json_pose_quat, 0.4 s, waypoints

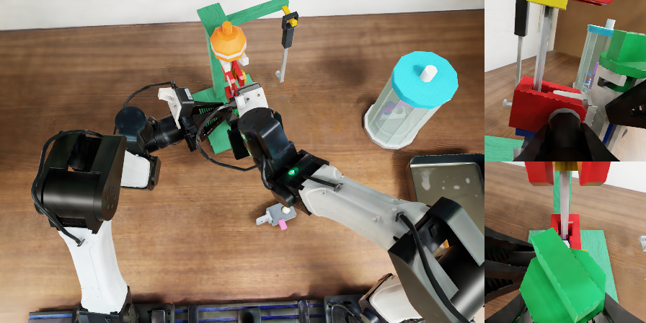R 382 -4 168, 82 27 -51, 33 -94 3, 33. L 404 42 147, 35 -94 2, -92 -34 20, 22. Camera -1 5 890, 36 0 -93, -4 -100 -1
{"right": {"position": [0.382, -0.004, 0.168], "rotation": [0.071, -0.855, -0.151, -0.491], "gripper": 0.033}, "left": {"position": [0.404, 0.042, 0.147], "rotation": [0.463, 0.613, -0.338, 0.543], "gripper": 0.022}}

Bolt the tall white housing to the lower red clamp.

{"right": {"position": [0.382, -0.003, 0.169], "rotation": [0.073, -0.854, -0.153, -0.493], "gripper": 0.000}, "left": {"position": [0.402, 0.043, 0.147], "rotation": [0.268, 0.478, -0.511, 0.663], "gripper": 0.000}}
